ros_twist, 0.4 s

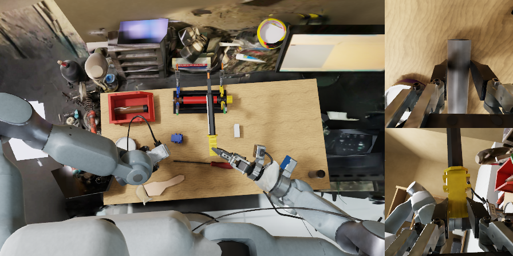R 245 -235 389, 53 84 13, 26 -1 -97, 23. L 256 -26 175, 18 -7 -98, -89 -44 -13, 28. Camera 145 -157 1460, 16 -1 -99, -7 -100 0

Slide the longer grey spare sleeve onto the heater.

right_twist: {linear: {x: 0.000, y: 0.000, z: 0.000}, angular: {x: 0.00, y: 0.00, z: 0.00}}
right_gripper: {position: 0.000}
left_twist: {linear: {x: 0.016, y: -0.024, z: 0.034}, angular: {x: 0.00, y: 0.00, z: 0.00}}
left_gripper: {position: 0.021}
